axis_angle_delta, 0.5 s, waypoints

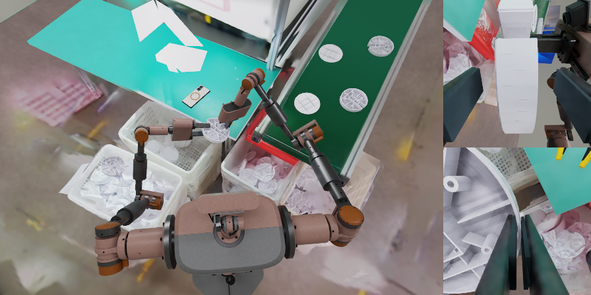R 534 -48 561, -2 27 -96, 42 -87 -26, 3. L 507 56 581, 9 -96 -26, 2 -26 97, 59. Camera -122 21 1606, 46 -3 -89, -8 -100 -1

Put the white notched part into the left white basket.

right position: 0.0 -0.1 0.0; rotation: -0.52 -0.80 -0.31 0.4; gripper: 0.0
left position: 0.0 0.4 0.0; rotation: -0.02 0.80 0.60 1.0; gripper: 3.9
